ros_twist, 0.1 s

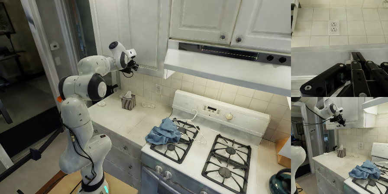R 727 136 496, 71 -5 -70, 9 100 3, 0. Camera -342 -504 980, 76 39 -52, 46 -89 0

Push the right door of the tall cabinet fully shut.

twist: {linear: {x: 0.026, y: 0.003, z: -0.002}, angular: {x: -0.03, y: -0.02, z: -0.03}}
gripper: {position: 0.000}
